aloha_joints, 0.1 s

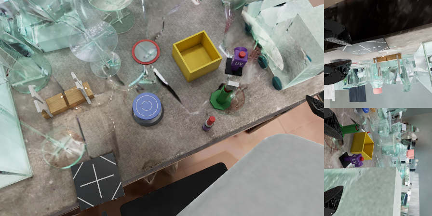R joints 49 -12 -50 -118 -32 3 58, 267 -442 185, 88 38 -28, 40 -92 1, 92. L joints 50 48 -44 -114 117 -51 -49, 163 239 38, 98 -13 -16, 13 -20 97, 31. Camera 171 56 836, 28 -12 -95, -38 -92 0
[0.871, 0.836, -0.763, -1.982, 2.040, -0.895, -0.857, 0.33, 0.855, -0.217, -0.877, -2.068, -0.563, 0.051, 1.015, 1.00]

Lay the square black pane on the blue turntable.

[0.781, 0.702, -0.720, -1.764, 2.214, -0.668, -1.114, 0.32, 0.855, -0.217, -0.877, -2.068, -0.563, 0.051, 1.015, 1.00]
